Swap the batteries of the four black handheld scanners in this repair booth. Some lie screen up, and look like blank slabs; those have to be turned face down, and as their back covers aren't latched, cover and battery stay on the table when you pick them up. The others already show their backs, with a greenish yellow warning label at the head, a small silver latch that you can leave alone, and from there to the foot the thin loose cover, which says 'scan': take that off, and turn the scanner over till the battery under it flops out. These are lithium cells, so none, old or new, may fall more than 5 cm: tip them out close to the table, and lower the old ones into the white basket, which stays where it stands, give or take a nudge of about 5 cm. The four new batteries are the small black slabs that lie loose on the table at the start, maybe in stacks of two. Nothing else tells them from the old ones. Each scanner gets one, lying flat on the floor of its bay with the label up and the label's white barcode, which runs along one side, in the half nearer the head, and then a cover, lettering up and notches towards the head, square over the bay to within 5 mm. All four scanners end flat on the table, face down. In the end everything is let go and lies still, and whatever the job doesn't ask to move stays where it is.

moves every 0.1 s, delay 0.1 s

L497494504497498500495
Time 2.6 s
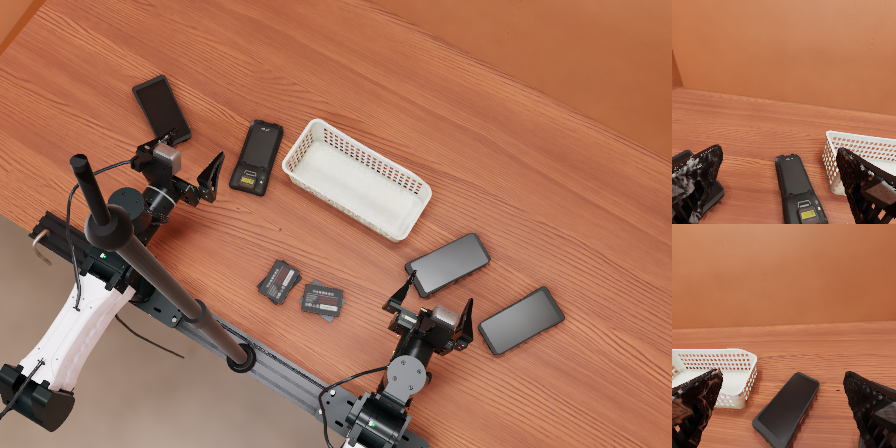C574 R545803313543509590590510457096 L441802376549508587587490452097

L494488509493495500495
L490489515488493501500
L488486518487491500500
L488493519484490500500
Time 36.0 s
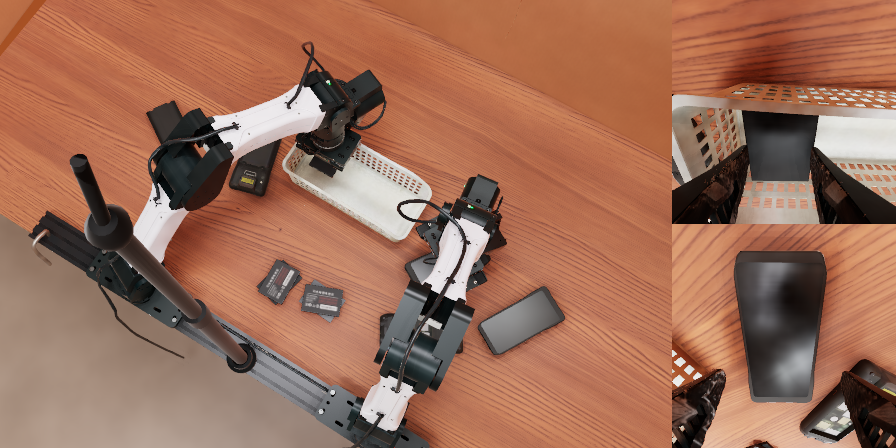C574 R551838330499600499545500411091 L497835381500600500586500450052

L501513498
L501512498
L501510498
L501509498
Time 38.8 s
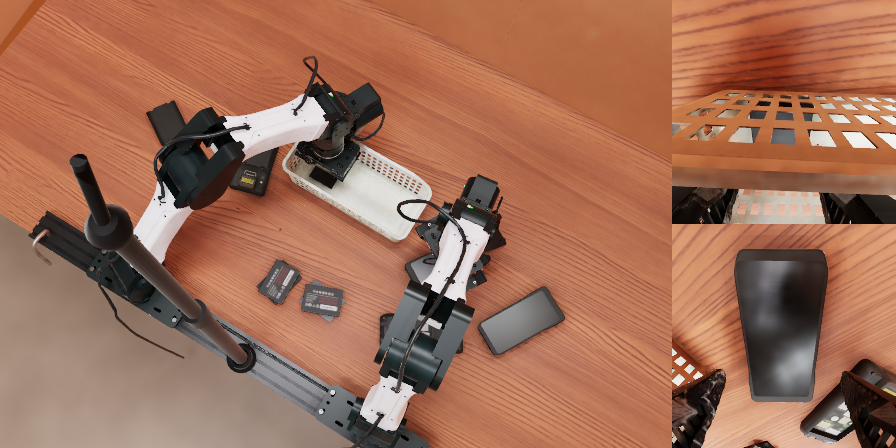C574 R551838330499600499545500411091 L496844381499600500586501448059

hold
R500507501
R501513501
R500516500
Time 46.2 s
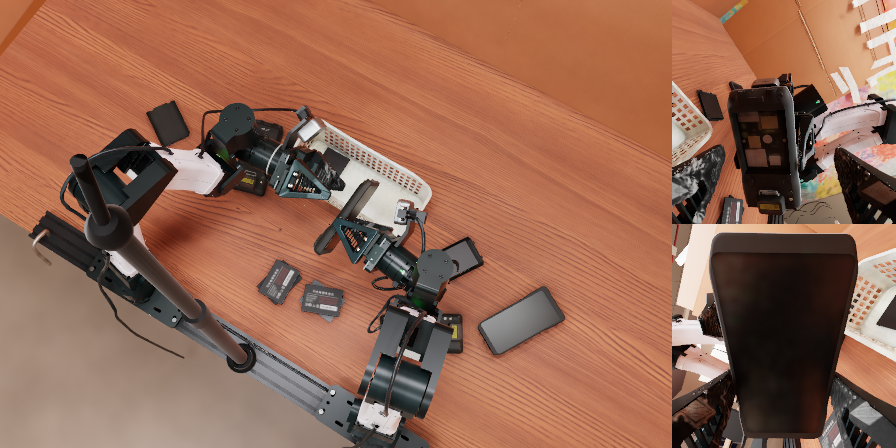C574 R502806342422503562529590532070 L501798352587500451475414455093

R492484504509490498490 L496501493
R493488502507492498490 L496502494
R494491500505493499490 L497502495
R495492499504494499490 L497501497
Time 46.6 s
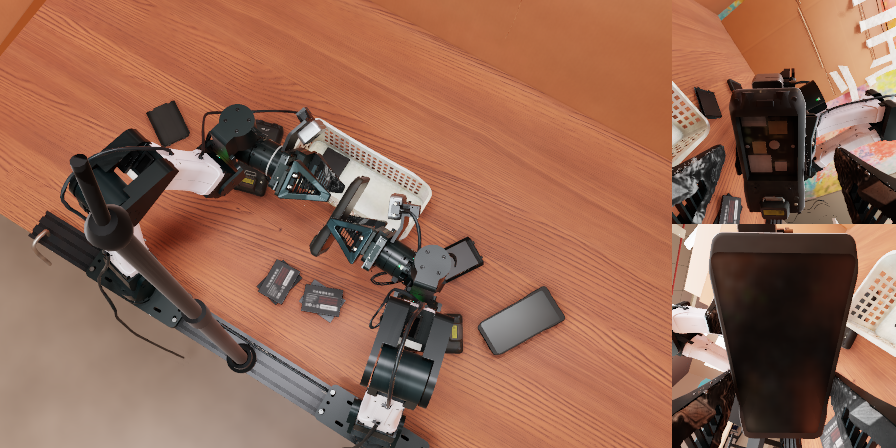C574 R500805341417501555526588539070 L500798351587500450475414456093

R497492500503496499490 L498500498
R498491502503497499490
R499491503504498498490
R500491503504498498490 L500498500
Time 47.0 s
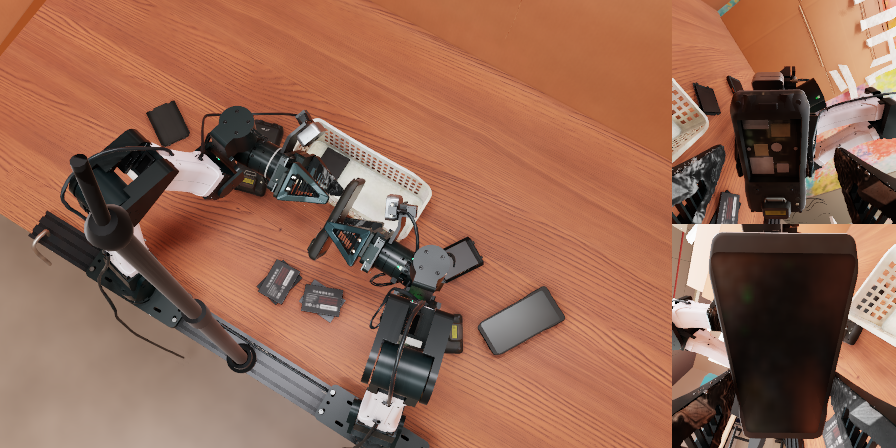C574 R499806340415501553525589538070 L500799350586500450475413457093

R500489504506499498490 L500498500
R501487504507499497490
R501489504506499498490
R500492502504500499490
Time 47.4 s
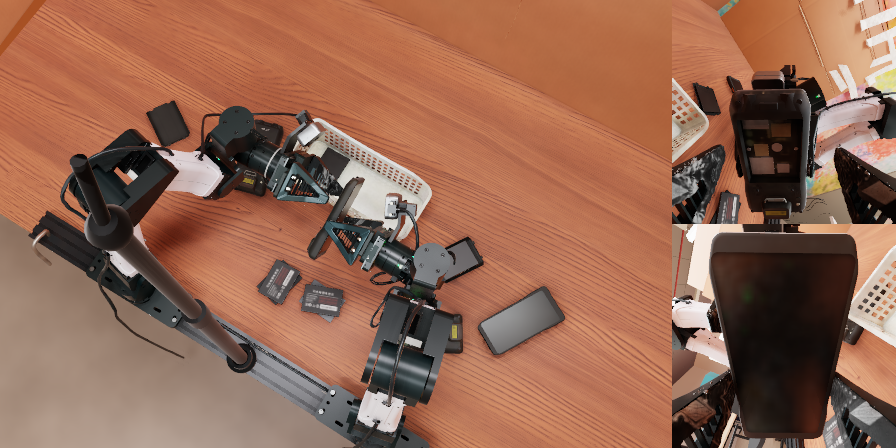C574 R499805341415501552525589539070 L500799350586500450475413457093

R500493501503500499490
R500496501
R500497501
hold
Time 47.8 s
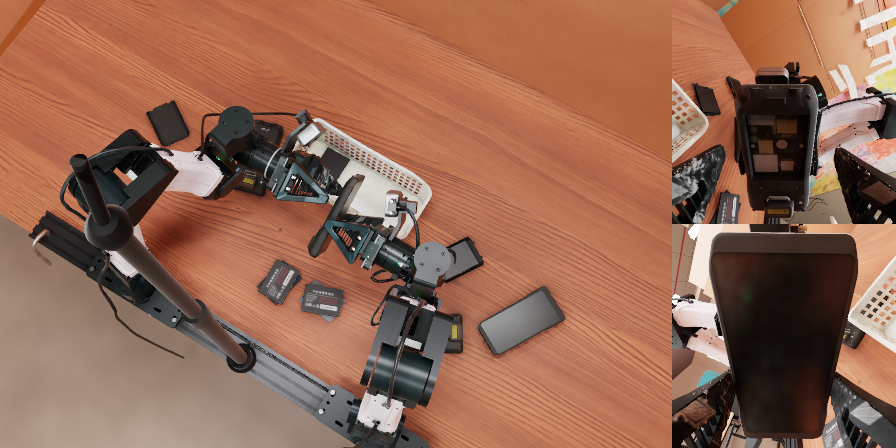C574 R499803341414500552525587542070 L500799350586500450475413457093

hold
hold
L506496500502500499500
L512492500503501498500
L515493500503501498500
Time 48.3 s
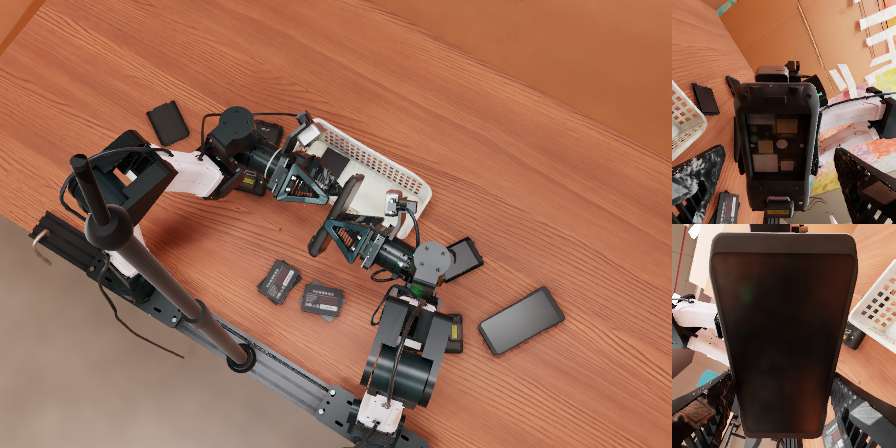C574 R499803341414500552525587542070 L500799349586500449475413457093

L515493502503500498500
L512496504
L510500505501499500500
L509502505500499500500
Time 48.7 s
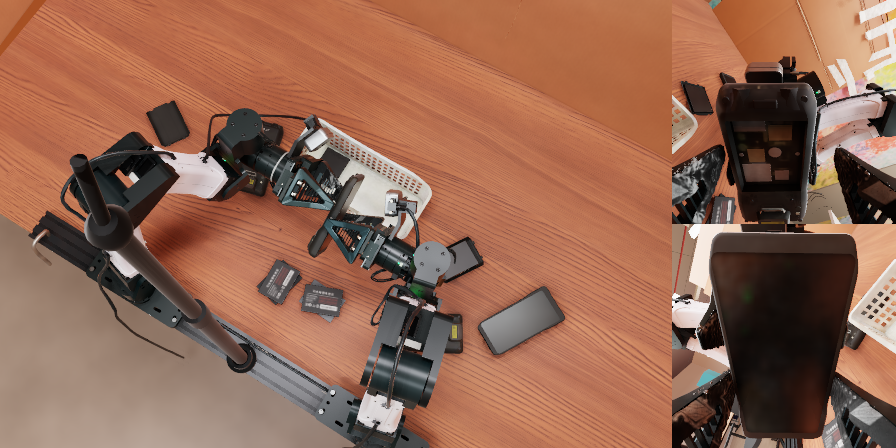C574 R499803341414500552525587542070 L502798347584500446473414457093

L508503503500499501500
L507506503
L507506505
L506504506
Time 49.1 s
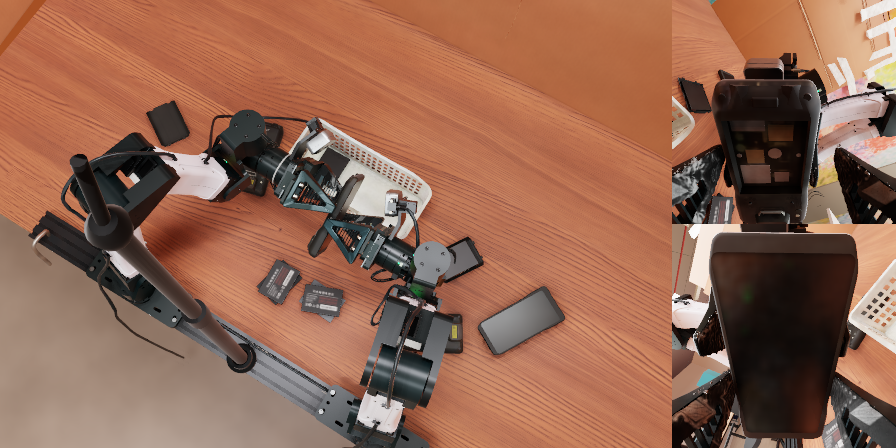C574 R499803341414500552525587542070 L503798346584501445473413458093

L506504506
L506504506
L506504506
L506504506
L505504506
L505502505
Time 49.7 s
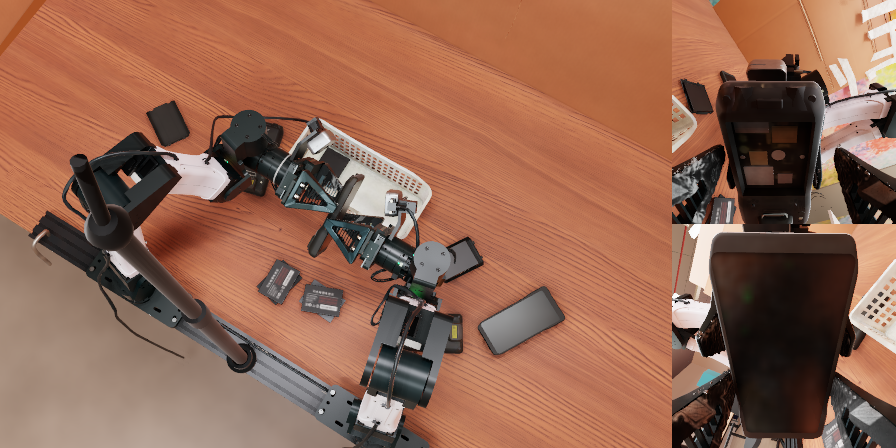C574 R499803341414500552525587542070 L503799346584501446474413458093

L503500503
L502500502
hold
hold
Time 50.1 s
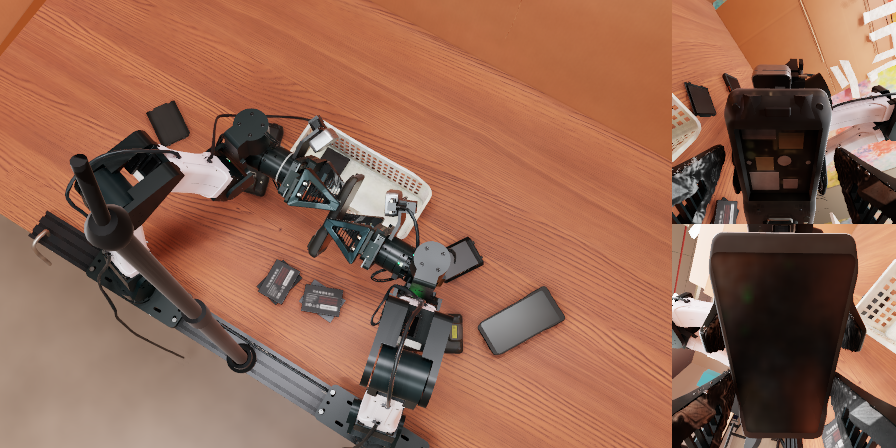C574 R499803341414500552525587542070 L504799347585501447474413457093

hold
L500500500499500501460
L499500500499500501460
L499499499500500500478
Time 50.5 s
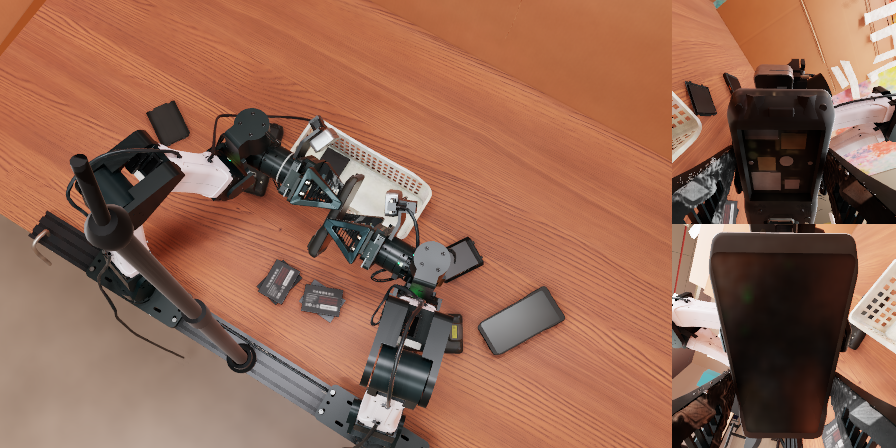C574 R499803341414500552525587542070 L504799347585501447475413457071

L499499499500500500480
L499499500500500500480
L499499500500500500480
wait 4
R500500500501500500522
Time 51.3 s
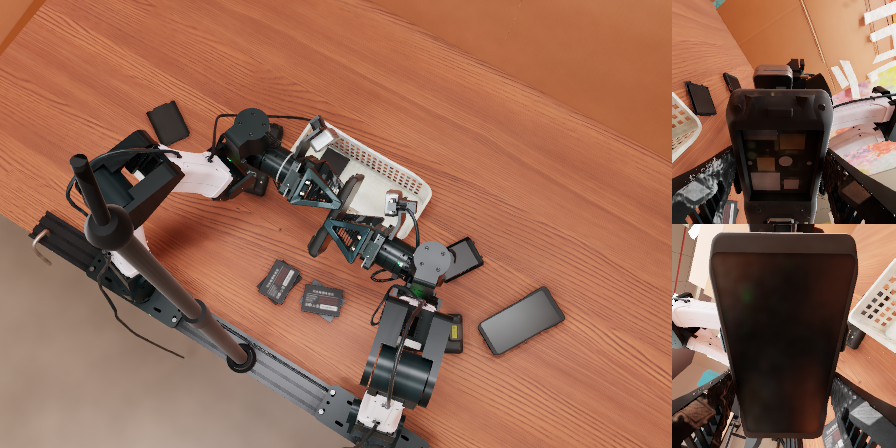C574 R499803341414500552525587542070 L504799347585501447475413457070

R500500500501500500522
R500501500500500500516
R500503500 L500498500
R500503500 L500498499
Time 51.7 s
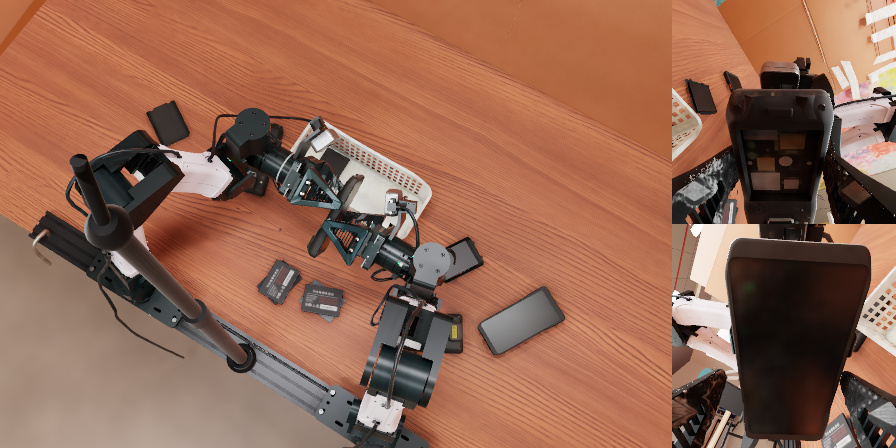C574 R499802341414499552526586544091 L504800347585502447476412458070

R500502500 L500498500
R506500496 L500498500
R512498492500500500500
R517498489 L494493502502500498490
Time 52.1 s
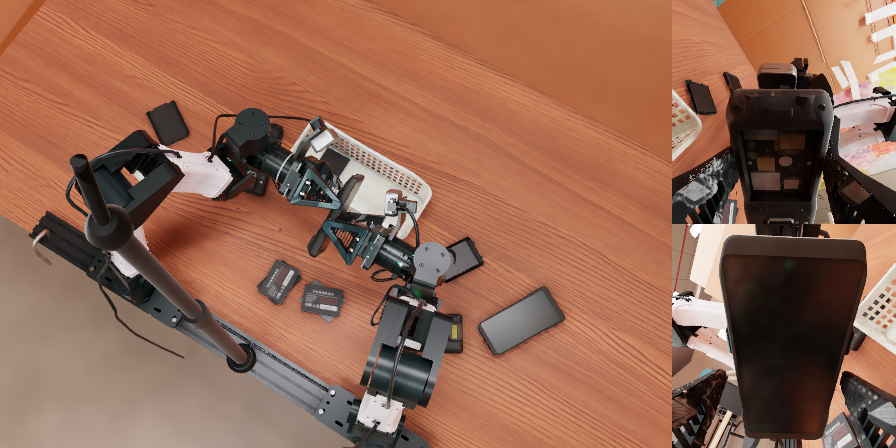C574 R499803341414500551525586543091 L504800347585502447475413458070

R520499487 L488487504503500497490
R519501486499506500500 L482493505506495497490
R519503486497511501500 L477502506507490498490
R521507486496517501500 L473515506509485501490
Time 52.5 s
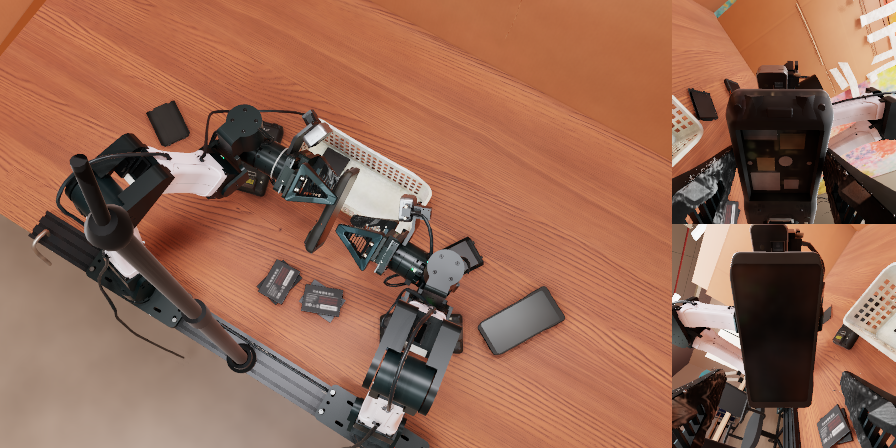C574 R505801338416499554527586543091 L501797349587501450474415453070

R525512488495522500500 L473521509511481503490
R531515493494526499500 L472521513516479504490
R536515498495528497500 L472520515519478504490
R540515502495528496500 L472521515521480506490
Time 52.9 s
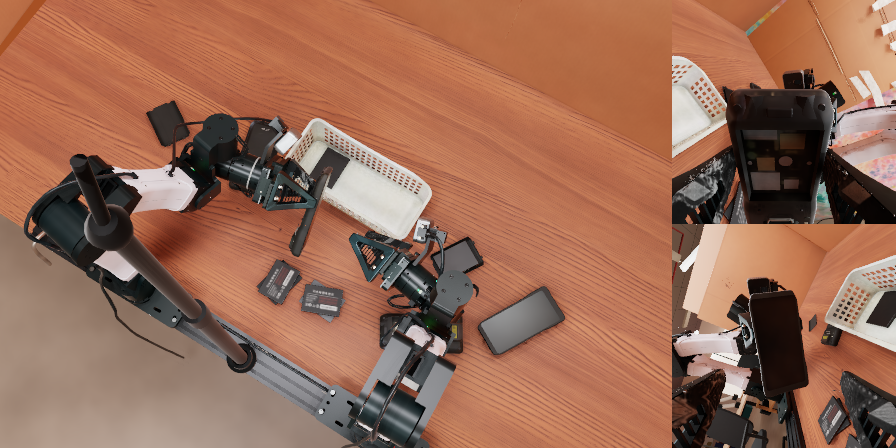C574 R512804334428503569531590529091 L492802351594510467489418444070

R542517502493528496500 L472522515521481509490
R542518499491528495500 L472523515521483511490
R541518495490527494500 L471522516522484512490
R539518490489526492500 L471520517522487514490
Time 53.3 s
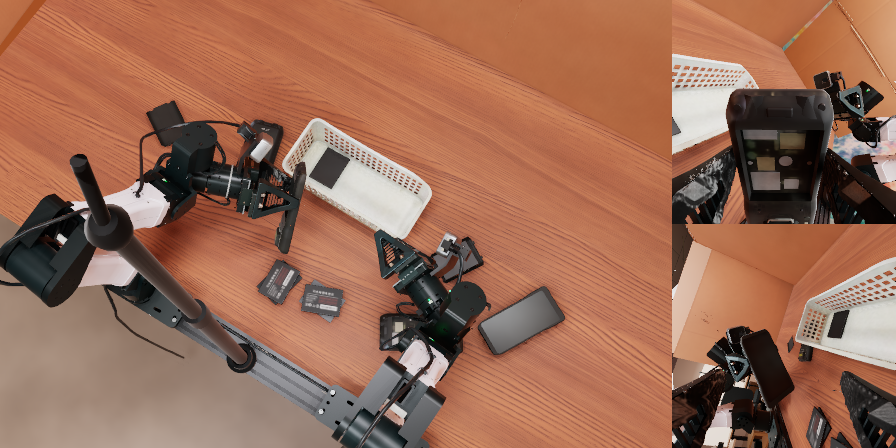C574 R523807334448512585537593510091 L482809354596524489510429430070

R537519486488525491500 L472517518523488516490
R534518481487524490500 L473512519524491517490
R531517478487523489500 L474506521524493517490
R535512480486521487500 L475506523523495519490
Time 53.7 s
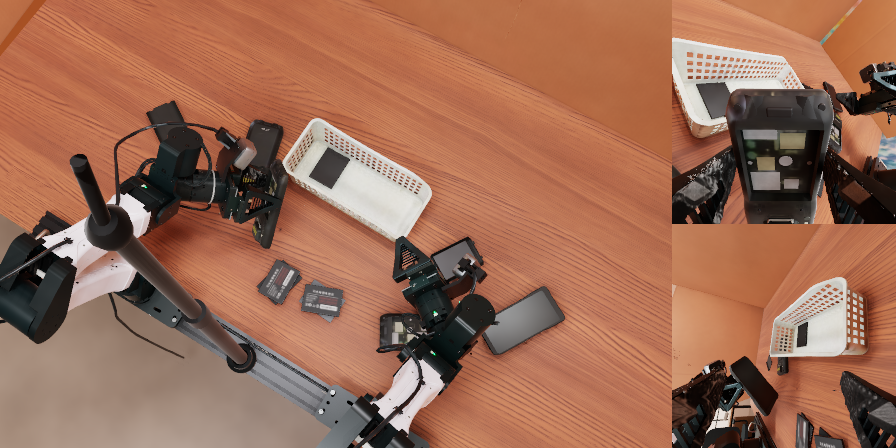C574 R533812329470528591539591485091 L472816358590543507532445423070

R540508484485520486500 L475504523523498520490
R545509488483518487500 L474509521520500522490
R547509490482516487500 L473513519518502523490
R547515487479514488500 L473512519516504524490
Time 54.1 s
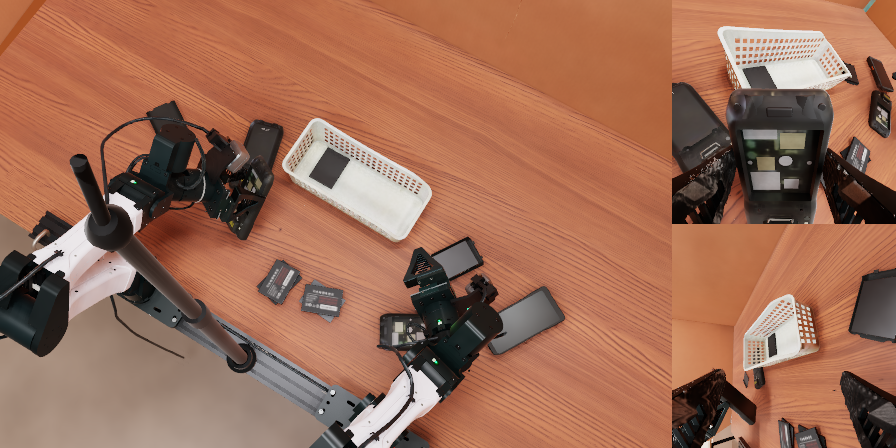C574 R541816324489547588539583460091 L463821362577562518546467417070

R547519485476512489500 L473512519514506524490
R547518484475510489500 L473512519512508524490
R546517484475508490500 L472513517510509525490
R545518483474505491500 L472513516509511525490
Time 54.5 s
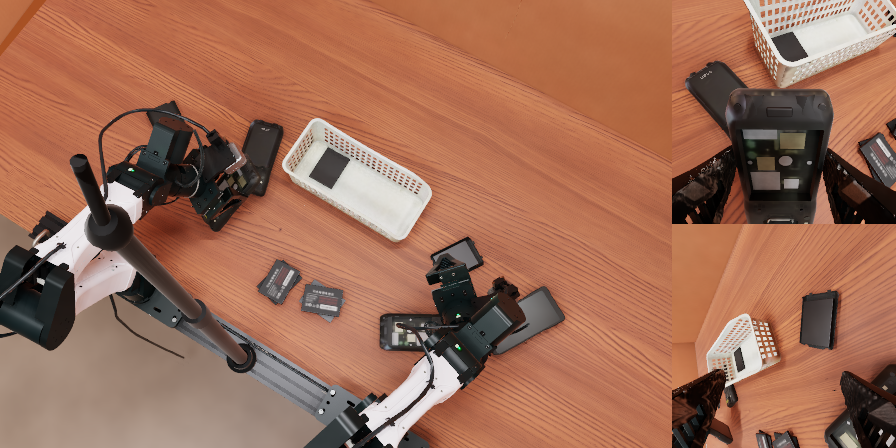C574 R553821320501568573536568436091 L454827365559578522547488413070

R544519481474503492500 L472513516507512525490
R543519480473501492500 L472514515505514524490
R542518480473499493500 L472514514503515524490
R541518480473497494500 L472515513501516523490
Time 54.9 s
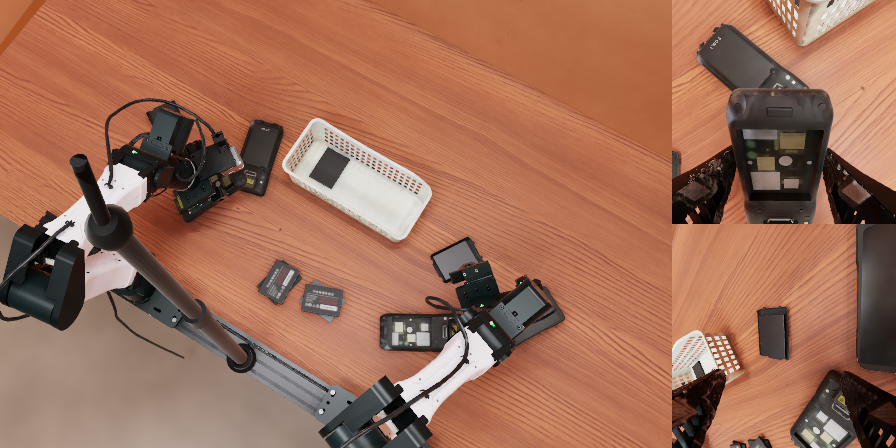C574 R564826315504585552536547420091 L445832368540590519538503408070

R541518479473496495500 L472514513500517523490
R538518479474495496500 L472514512499518522490
R536517479475495496500 L472513511497518521490
R531515481478494497500 L474512510496517519490
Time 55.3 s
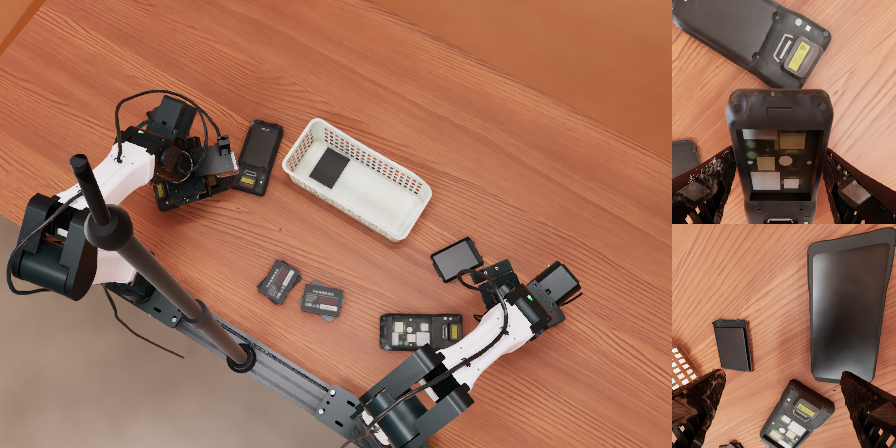C574 R574830311502596528540525412091 L437837371521597512522508403070

R527514481481495498500 L477510509496516517490
R523512483484495499500 L481509507496513514490
R520511484486496499500 L483508506496511512490
R516511487489496500500 L486509501495508509490
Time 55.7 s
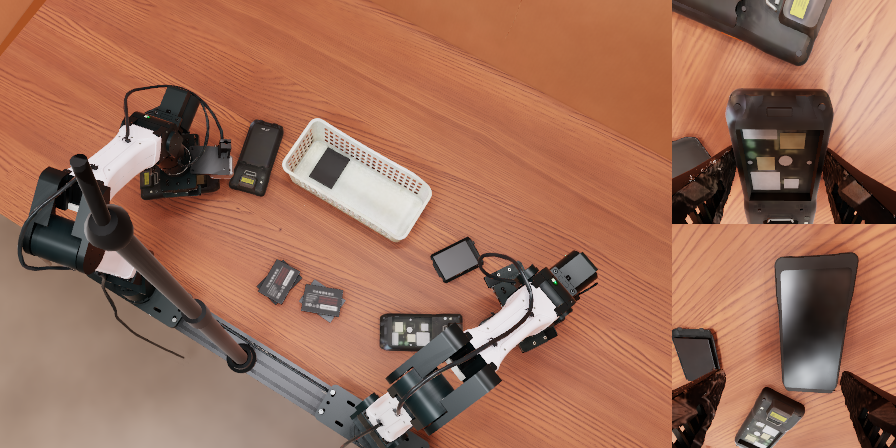C574 R580833308502599511545509411091 L431841374506600507506507400070

R513511488491497500500 L489511497495506507490
R507513487492498501500 L492511495495503504490
R503514487493499502500 L493510493496501503490
R500514487494500502500 L494510492496500502490
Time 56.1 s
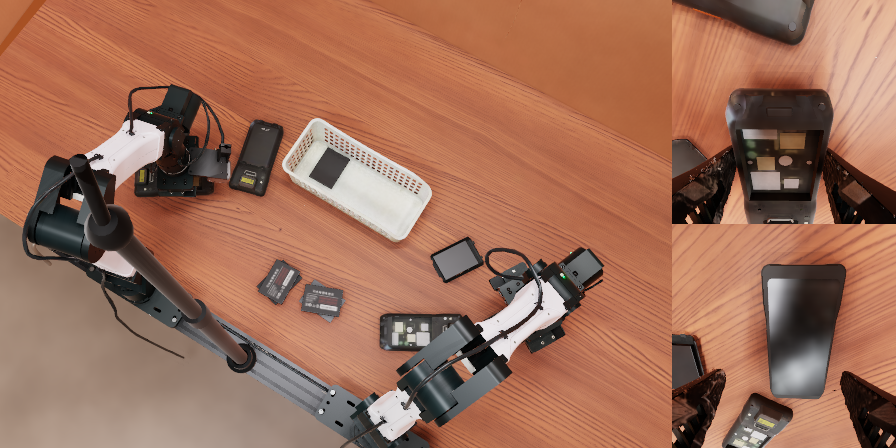C574 R583835307502600505547504412091 L428843374501600504499504400070

R498515487495500503500 L494511491495500502490
R496516486495500503500 L493513488494500503490
R495516486495500504500 L494513488494500503490
R495518486495500504500 L494513488495500502490
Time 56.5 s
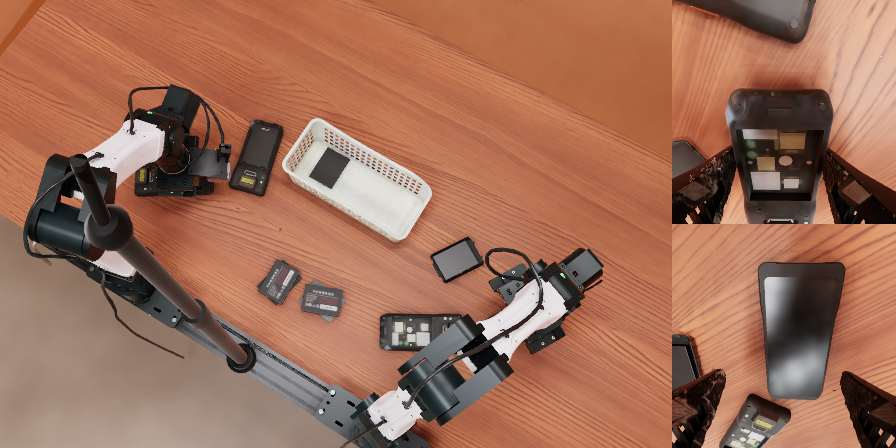C574 R583835306502600504548503412091 L428844374501600504499504400070

R497519487495500503500 L495513489495500502490
R496519487495500503500 L495512489495500502490
R497517487495501503500 L495511489495499502490
R497515488495501503500 L495509489495499502490
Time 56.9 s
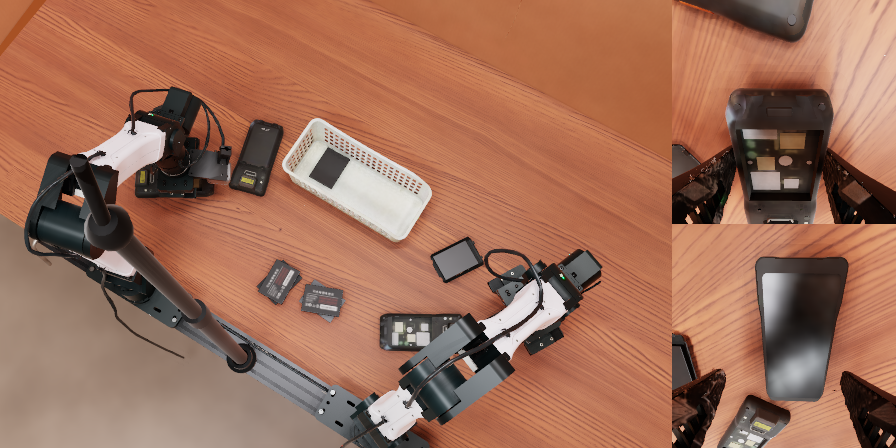C574 R582837306501600504548503412091 L428845374501600504499504400070

R497515488495500503500 L495509489495499502490
R497514488496500503500 L495509490495499502490
R498514488496501502500 L495509490495500502490
R498512490496500502500 L495507492496500502490
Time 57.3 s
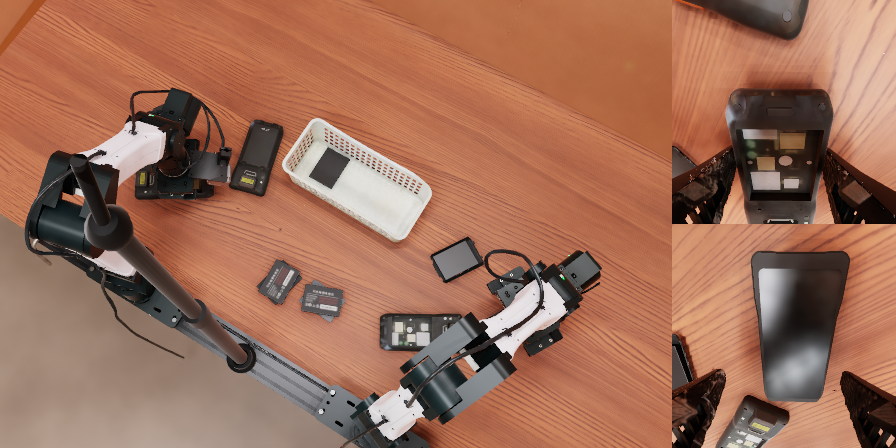C574 R582838305500600503547502412091 L428846373501600503499503400070

R499507494 L497503495
R500503497 L498501497
L499501498
hold
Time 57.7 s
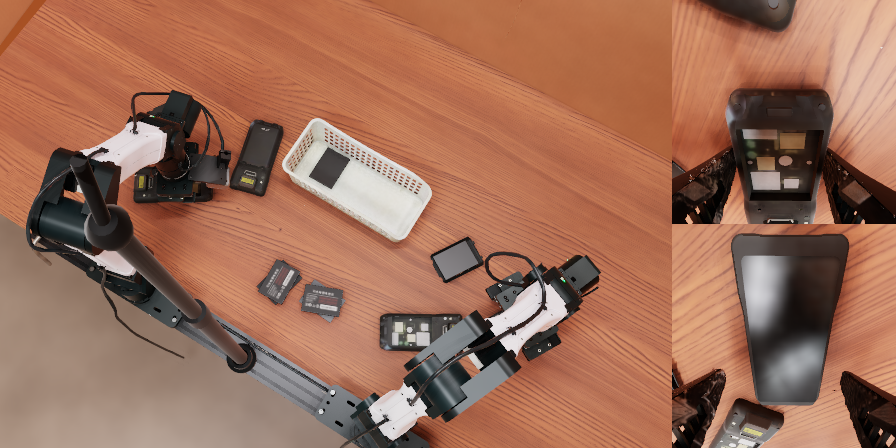C574 R582840303499600500548500412091 L427847372500600501499501400070

hold
hold
hold
L500500500500500500514
L500500500500500500513
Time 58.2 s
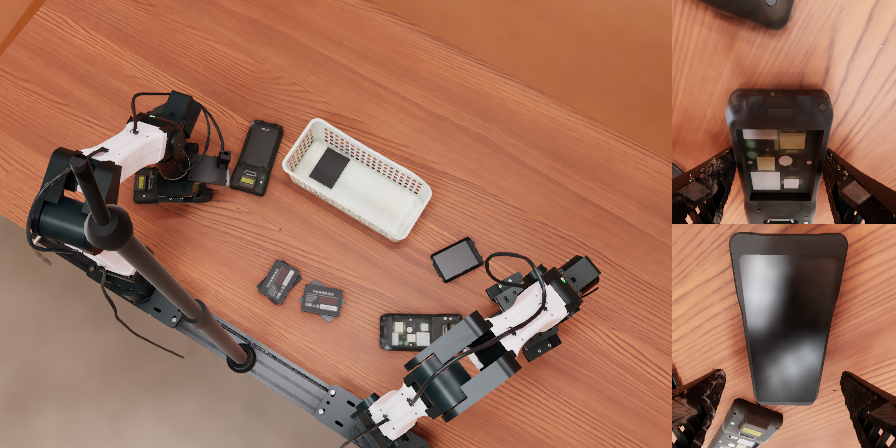C574 R582840303499600500548500412091 L427848371499600501499501400071

L500500500500500500510
hold
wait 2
R500506500
R500510500
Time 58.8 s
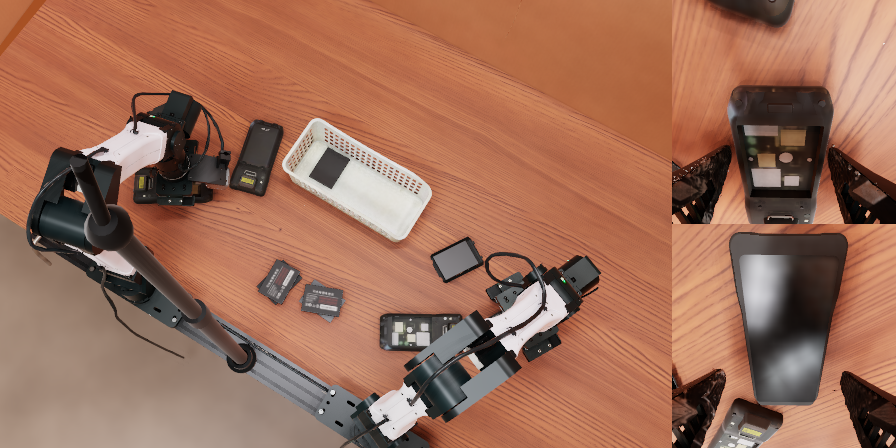C574 R582840303499600500548500412091 L427848372499600501499501400082

R500512499
R500508499
R501506500
R502507501
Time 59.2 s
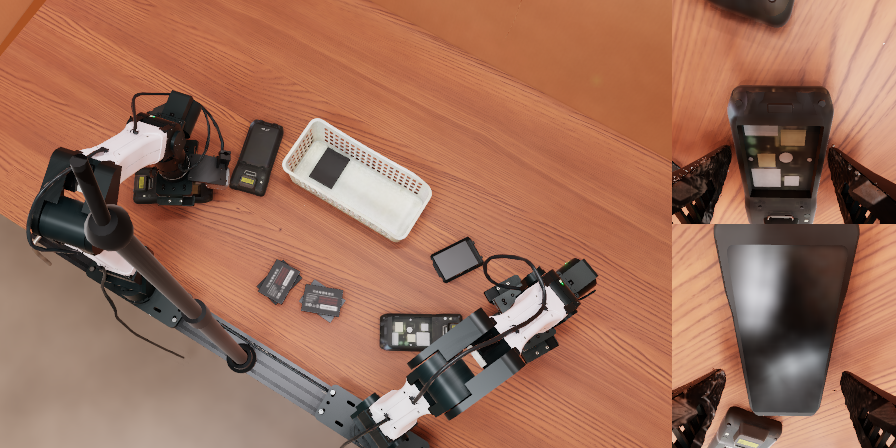C574 R581844302498600499548500412091 L427848372499600501499501400082

R502508500
R501507500
R501506500
R502505501
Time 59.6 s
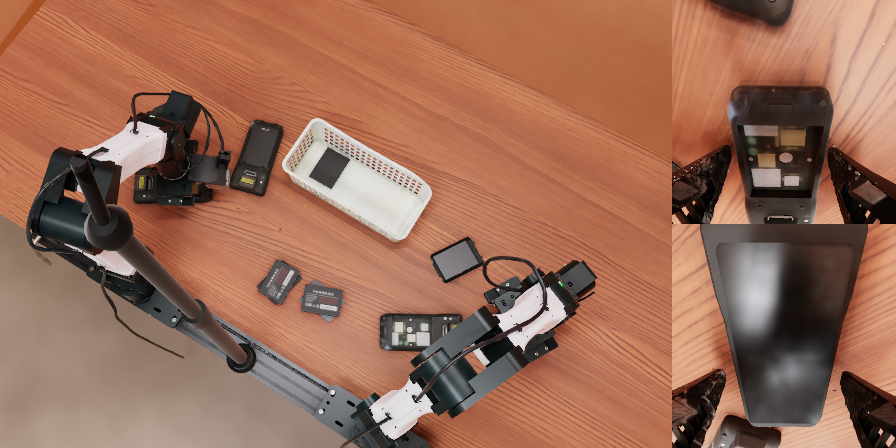C574 R582846302498600499547500412091 L427848372499600501499501400082

R501504500
R501502500
hold
hold
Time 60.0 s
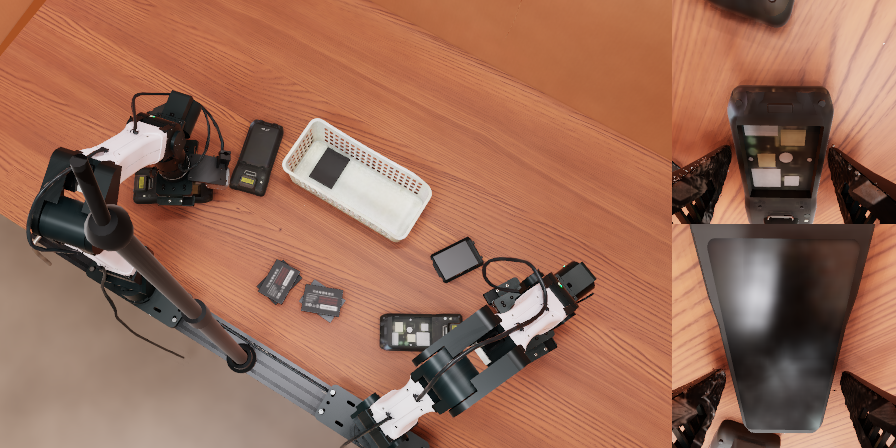C574 R582847302498600499548500412091 L427848372499600501499501400082

hold
hold
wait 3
R500500501501500500460
R500500501501500500460
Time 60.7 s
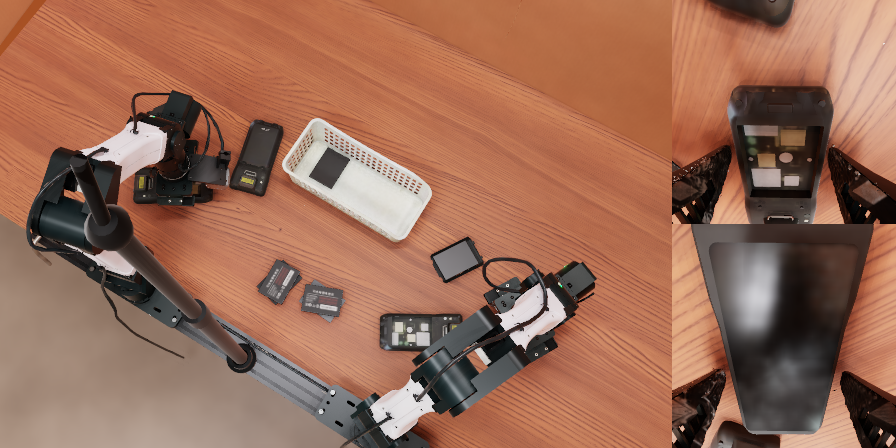C574 R582847302499600499548500412080 L427848372499600501499501400082

R500500500500500500480
R500500500500500500480
R500500500500500500480
R501497501501500499490 L502486505502500499500
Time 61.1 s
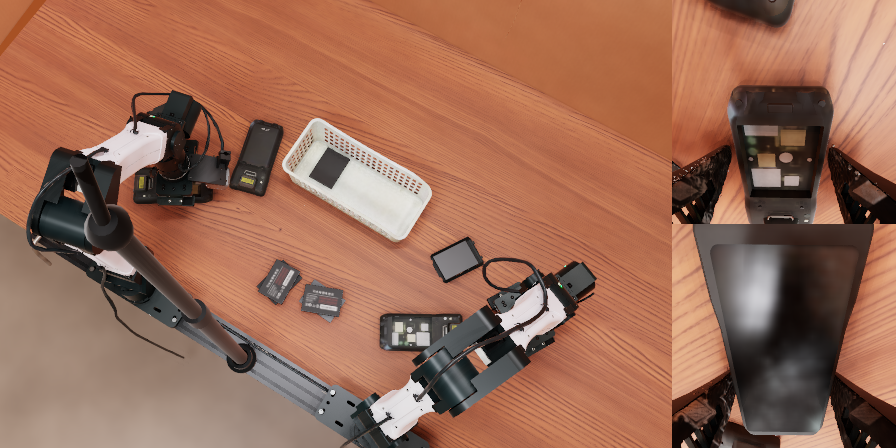C574 R582847302499600500548500412070 L427848372499600501499501400082

R503494503 L504472511505499498500
R504492503502500498490 L507466518509499497500
R508485506503500496490 L513469516512495492511
R513477510505500494490 L516478502509490488511
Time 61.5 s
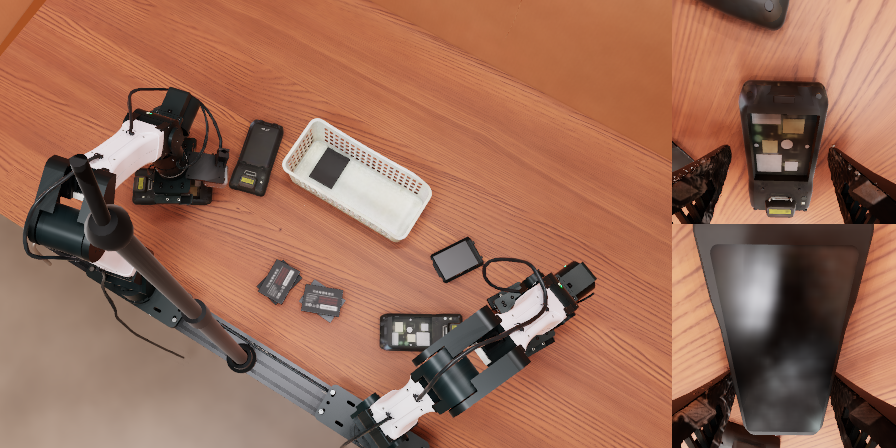C574 R582847302499600500548500412070 L427843372499600502499502400085

R513472510505500493490 L520481495508486484505
R514467510506500493490 L523484491506484481500
R511458512508500492490 L526484493506483479500
R509452513509501491490 L529483495506483477500
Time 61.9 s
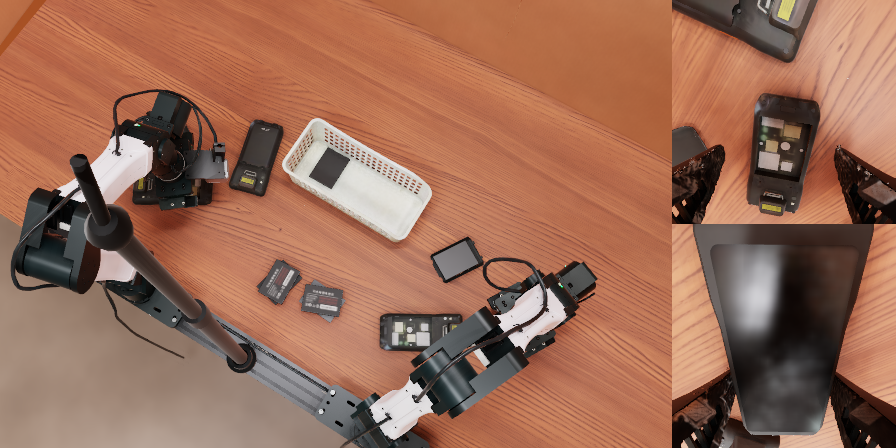C574 R582846302499600500548500412070 L431837370513599511512509401093

R494454515514501492490 L530482493504484477500
R481460516519502494490 L530482493502484476500
R479471513516503497490 L523486495501488482500
R474476517519502498490 L523486494500489481500
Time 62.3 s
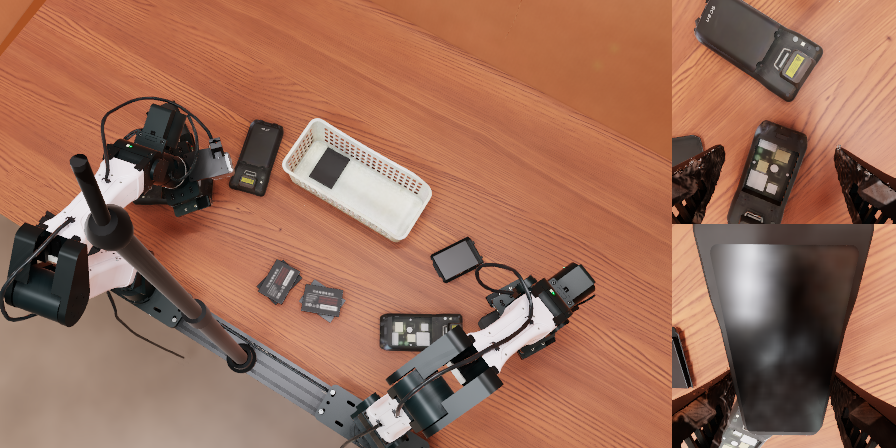C574 R580836302505599510547506412070 L439833369532593520529511405093

R472476523523502497490 L526484493500489478500
R465474526528501497490 L529480492499490475500
R464474529530500498490 L531479490497490473500
R461479529530498500490 L532479489495492472500
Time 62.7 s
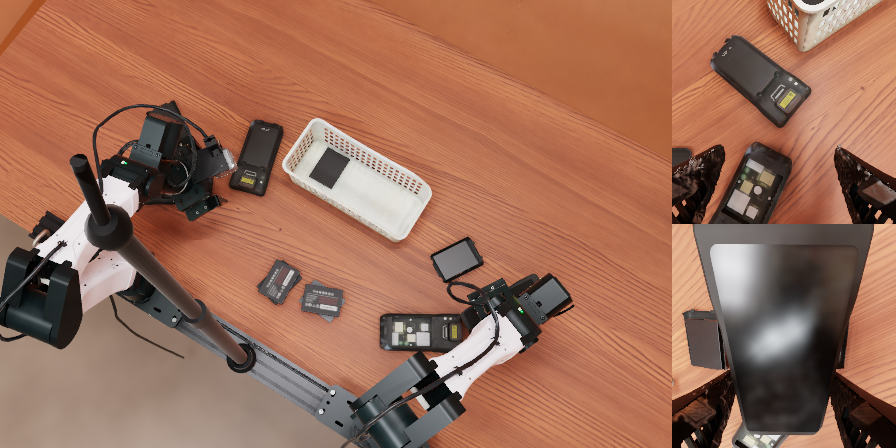C574 R571832306510595530546522414070 L445828368548584527541506409093

R459483528529496502490 L532479488494493472500
R458483527529494503490 L532478487492495472500
R458481527529493504490 L532478486490497472500
R457476527529491504490 L532479485488500472500
